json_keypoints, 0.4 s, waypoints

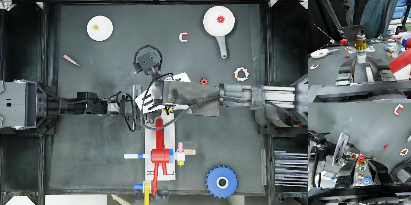R 35 -21 174, 7 5 -100, 46 -89 -1, 27. L 6 -35 105, 0 -100 1, -100 0 0, 28. Camera -21 -3 832, 6 1 -100, 0 -100 -1
{"right": {"points": [26.8, -27.0, 293.8, 24.3, 0.2, 174.6, 45.9, -41.8, 173.9]}, "left": {"points": [6.0, 84.6, 103.9, -18.4, -35.3, 104.5, 29.8, -35.5, 104.5]}}

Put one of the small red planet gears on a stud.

{"right": {"points": [27.6, -27.5, 286.1, 25.9, -3.8, 166.5, 45.7, -42.0, 166.4]}, "left": {"points": [6.0, 84.6, 103.6, -4.3, -35.3, 104.4, 15.7, -35.4, 104.3]}}
